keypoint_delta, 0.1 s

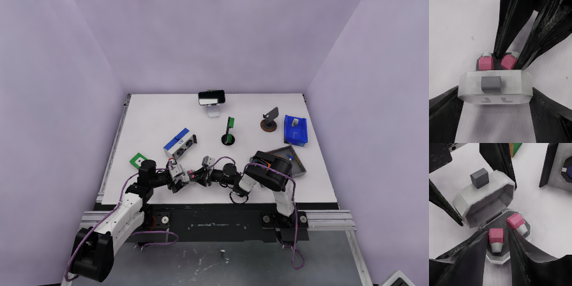R -90 896 363, -97 10 21, 21 8 97, 22. L -139 886 357, 82 39 42, 42 8 -90, 67. Camera 951, 0 85 52, 100 0 0

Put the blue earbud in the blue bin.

R516486499502500503500499494 L500500500483497537517503464
